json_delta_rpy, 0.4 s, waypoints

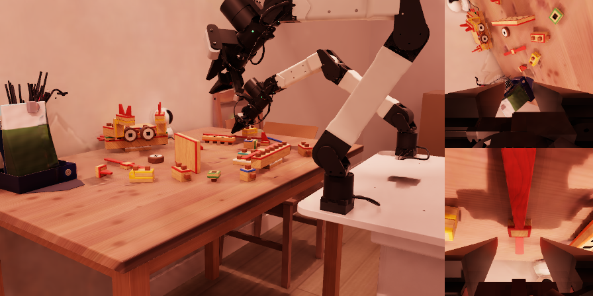R 647 -299 39, 64 12 -76, -18 98 -1, 53. L 311 317 271, 75 -11 -65, -54 44 -71, 41. Camera -296 1139 334, 56 -80 -21, -82 -58 0

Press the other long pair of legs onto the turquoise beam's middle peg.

{"right": {"position": {"x": 14.8, "y": 5.0, "z": -20.2}, "rotation": {"roll": 0.1, "pitch": 0.3, "yaw": 0.2}, "grip": 0.60}, "left": {"position": {"x": 0.0, "y": 0.1, "z": 0.0}, "grip": 0.46}}
